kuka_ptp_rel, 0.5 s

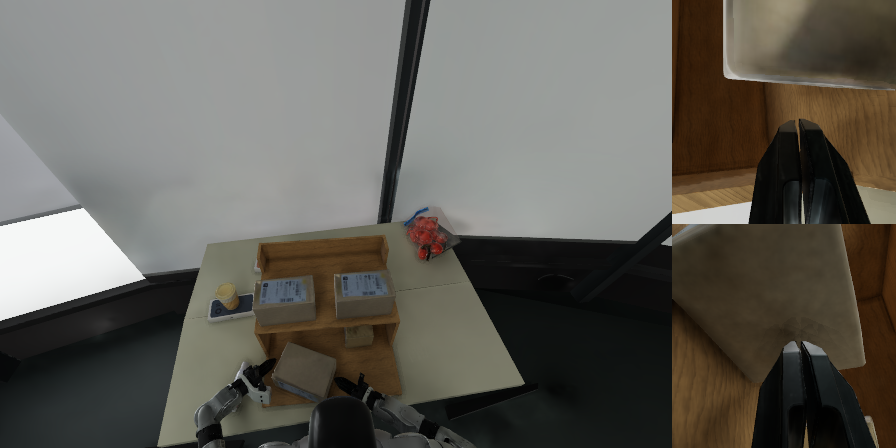R joints -4 -53 46 -30 -36 -3 -5, 208 2 80, 53 83 -16, 40 -7 91, 0. L joints -2 52 14 23 44 -68 -6, 274 205 77, 67 -68 -28, -31 9 -95, 0. Camera -56 6 1043, 70 -3 -71, -5 -100 -1

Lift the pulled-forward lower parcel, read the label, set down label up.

R: PTP_REL {A1 0.81, A2 0.41, A3 -1.06, A4 0.11, A5 -0.15, A6 -0.56, A7 0.48}
L: PTP_REL {A1 0.00, A2 -0.04, A3 -0.06, A4 0.10, A5 0.19, A6 -0.01, A7 0.26}
